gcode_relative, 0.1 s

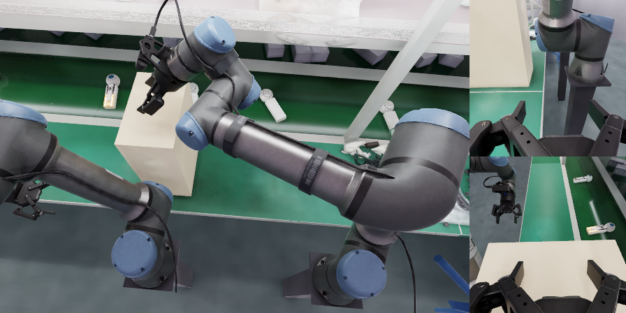R 379 315 413, 0 70 -72, 100 0 0, 88. L 155 606 148, 0 -94 -34, -100 0 0, 88. Camera -91 40 1015, 46 2 -89, 8 -100 2

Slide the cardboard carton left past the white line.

T1 G91 G1 X2.6 Y-29.0 Z-1.4 A2.1 B0.3 C-0.3 S87.6
